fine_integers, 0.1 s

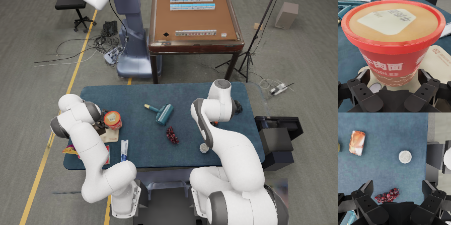R 322 -254 306, -4 2 -100, -100 3 4, 85. L 475 415 29, -23 -79 -57, -96 29 -1, 85. Camera -154 -42 1238, 50 1 -86, -1 -100 -2
32238,-25409,30603,21740,-22382,-661,8492,47526,41548,2879,13543,-18278,7173,8484

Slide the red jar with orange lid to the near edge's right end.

32238,-25409,30601,21740,-22382,-661,8492,46512,36333,3975,11596,-19244,6135,8491
